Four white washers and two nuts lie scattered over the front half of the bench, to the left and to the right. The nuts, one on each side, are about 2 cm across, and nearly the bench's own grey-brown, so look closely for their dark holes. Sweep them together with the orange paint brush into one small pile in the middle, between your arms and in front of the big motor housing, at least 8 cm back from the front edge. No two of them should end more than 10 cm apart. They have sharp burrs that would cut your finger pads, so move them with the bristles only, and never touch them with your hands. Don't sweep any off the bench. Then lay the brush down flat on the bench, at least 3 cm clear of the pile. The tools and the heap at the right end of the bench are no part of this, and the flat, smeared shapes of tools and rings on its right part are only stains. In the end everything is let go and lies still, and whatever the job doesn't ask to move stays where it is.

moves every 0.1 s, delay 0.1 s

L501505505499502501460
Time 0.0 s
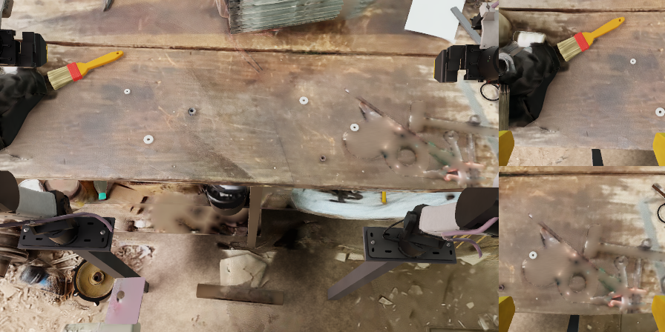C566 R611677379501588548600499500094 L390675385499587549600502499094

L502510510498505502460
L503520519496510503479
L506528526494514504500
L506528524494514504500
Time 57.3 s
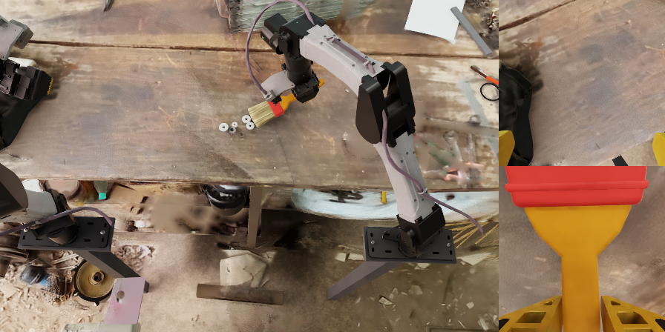C566 R540740406519598507459501591024 L390691385527584547589497455093

R515493509496500509490
R511496505496498511490
R508499502495498512490
R507499502496498511490
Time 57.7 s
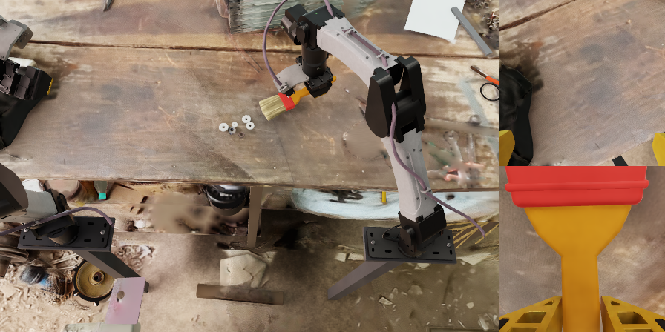C566 R548740409513599502461503592024 L390691385527584547589497455093

R505499502496498510490
R501497500497498508490
R499496500498498508490
R498496500498498508490
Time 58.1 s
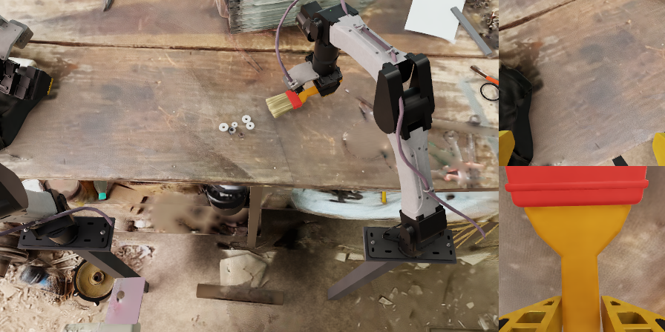C566 R552742411507600499461504592024 L390691385527584547589497455093

R499496500498499508490
R500496501499499508490
R500496501499499507490
R497494499499499506490
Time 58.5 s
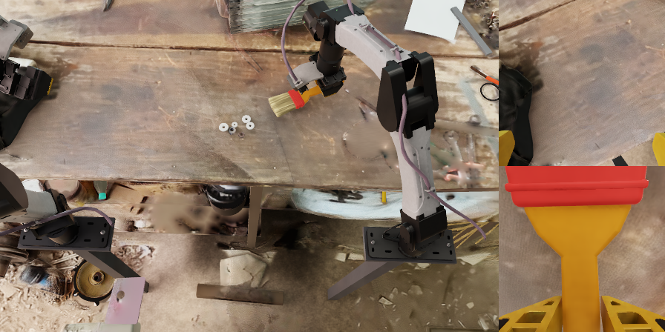C566 R554744411503600497461504592024 L390691385527584547589497455093

R494492499500499505490
R493492498500499504490
R494492498500500504490
R494492499500500504490
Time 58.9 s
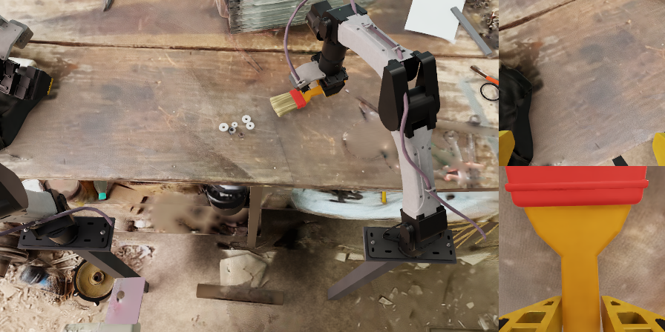C566 R555744412501600496460504592024 L390691385527584547589497455093

R494492499500500504490
R495493499500500503490
R496494500
R497496500
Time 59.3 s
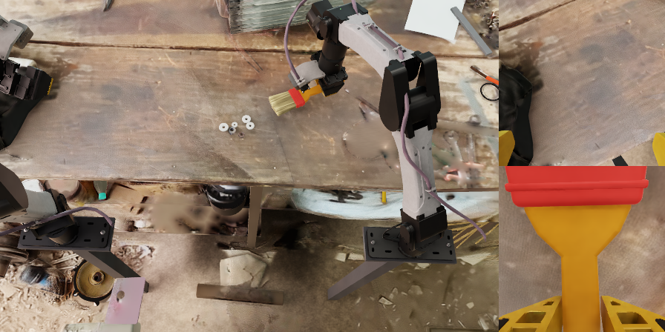C566 R554743411499600496460503592024 L390691385527584547589497455093

R498497501
R498497502
R499497502
R499497502
R499498502
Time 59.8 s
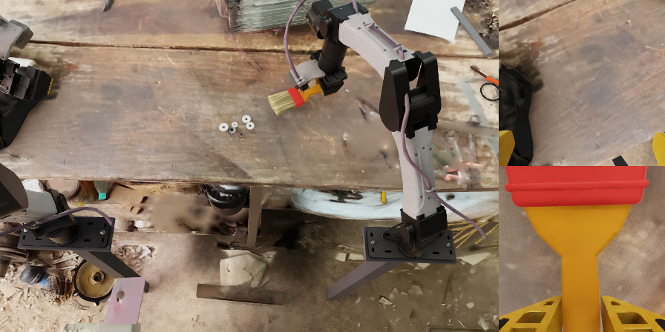C566 R553743411498600496460502592024 L390691385527584547589497455093

R499499501
hold
hold
hold
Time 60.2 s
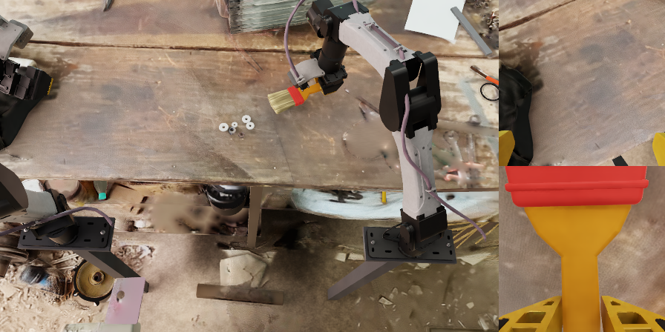C566 R553742412497600497460502592024 L390691385527584547589497455093

R501504500
R501508500
R501517499501500499490
R502527498
R504532494498500497490
R506533493497500496490
R506529494497500496490
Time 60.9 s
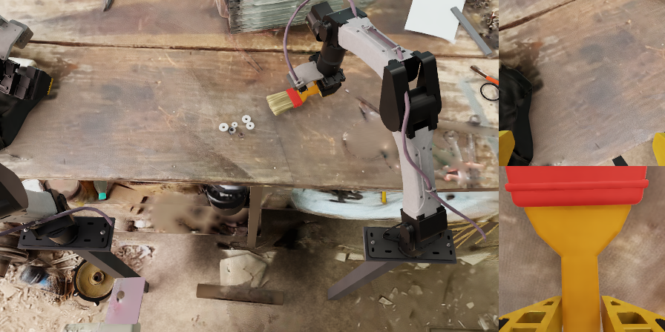C566 R552746413496600500460498592024 L390691385527584547589497455093

R506527493497500496490
R506524492496500496490
R506522492496500495490
R506521492496500496529
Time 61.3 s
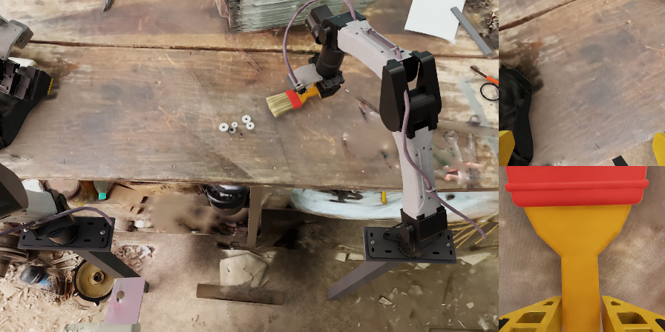C566 R552748414496600501460497592024 L390691385527584547589497455093

R506521492496500496529
R506521492496500496522
R505520492496500496500
R505518493496500496500
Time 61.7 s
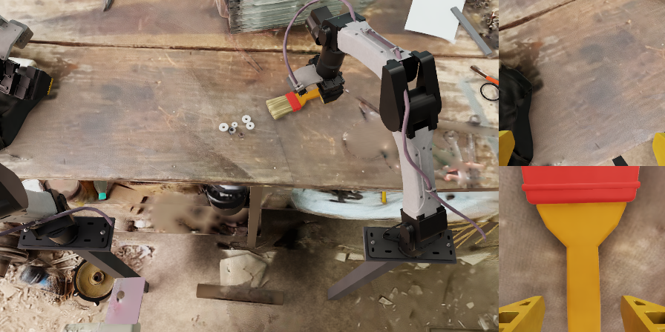C566 R553749413497600501460498592051 L390691385527584547589497455093

R503515495497500497500
R502505496498500498500
R501493497
R500471498
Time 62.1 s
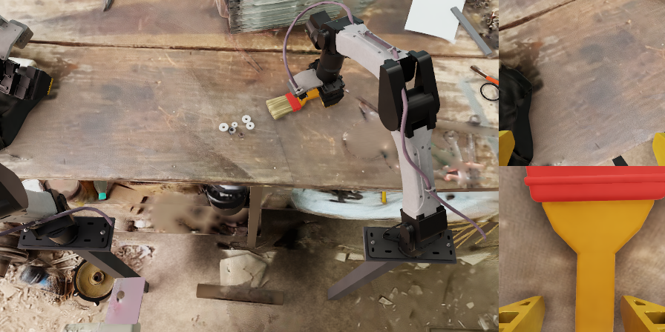C566 R554752412499600498460501592051 L390691385527584547589497455093

R500452499
R503435503503500502540
R507426504506500503540
R516425499508500504521
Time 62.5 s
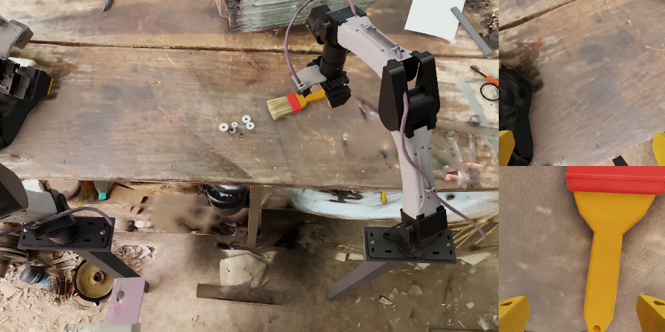C566 R556743408503600491460509591082 L390691385527584547589497455093

R523425497509500504500
R524438498508500504500
R519452500507500503500
R510468502506499503500
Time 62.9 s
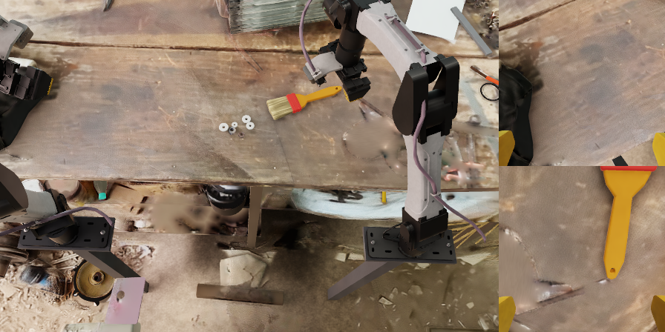C566 R562727405501600493461507592093 L390691385527584547589497455093

R505475503505499502500
R503477503505499503500
R503477504505500503500
R503478504506500503500
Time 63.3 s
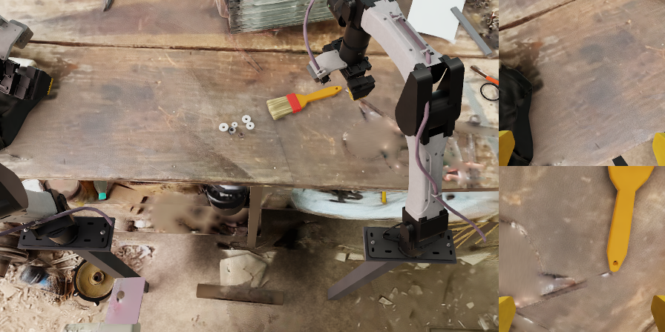C566 R563725405501600493460507591093 L390691385527584547589497455093

R503478504506500503500
R501480504505500502500
R500487503503500502500
R500495501
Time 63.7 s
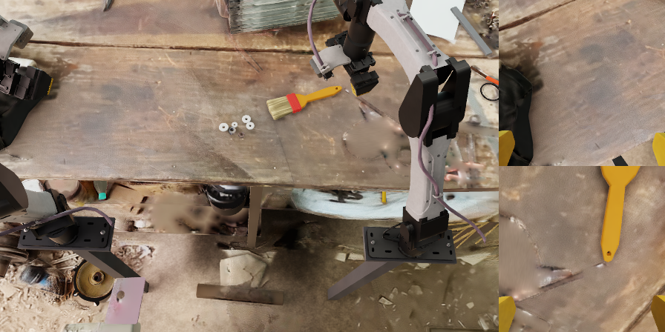C566 R564720406500600498460502592093 L390691385527584547589497455093

hold
hold
hold
hold
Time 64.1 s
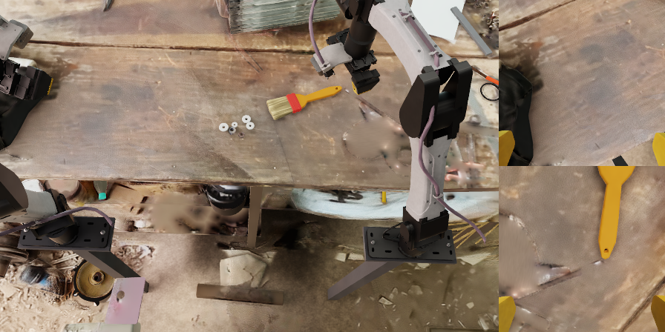C566 R564720406499600499460501592093 L390691385527584547589497455093

hold
hold
hold
hold
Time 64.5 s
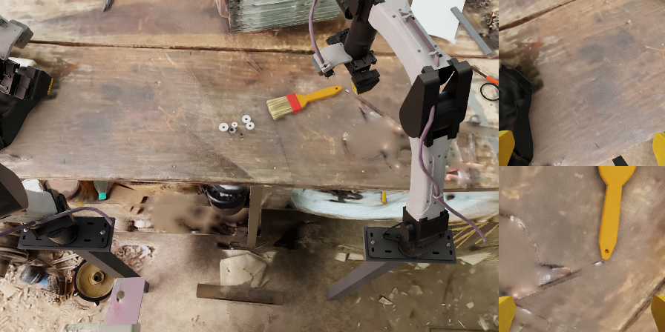C566 R564720406499600498460501592093 L390691385527584547589497455093

hold
hold
hold
hold
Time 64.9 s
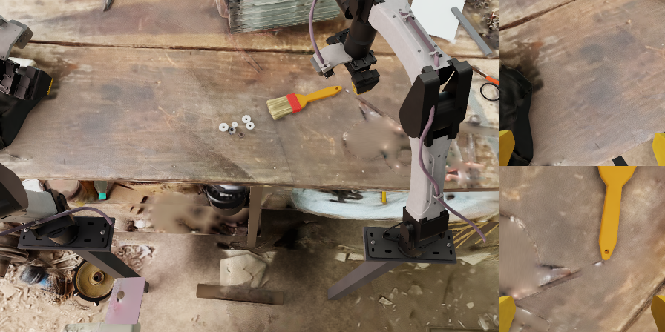C566 R564720406499600498460501592093 L390691385527584547589497455093

hold
hold
hold
hold
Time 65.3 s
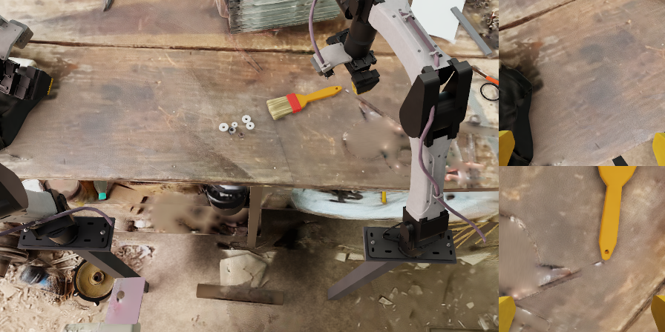C566 R564720406499600498460501592093 L390691385527584547589497455093

done
